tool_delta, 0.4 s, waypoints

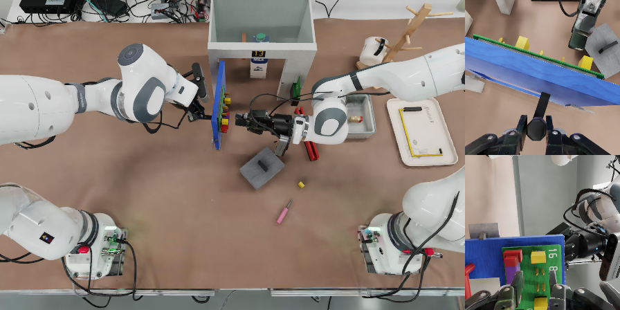R 16 825 442, -99 -3 14, 3 -100 0, 33. L -115 832 470, 36 93 8, 24 0 -97, 23. Camera 1043, -1 94 35, 100 1 0

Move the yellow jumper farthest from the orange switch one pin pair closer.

R517504537502505497501 L500499500500500500477
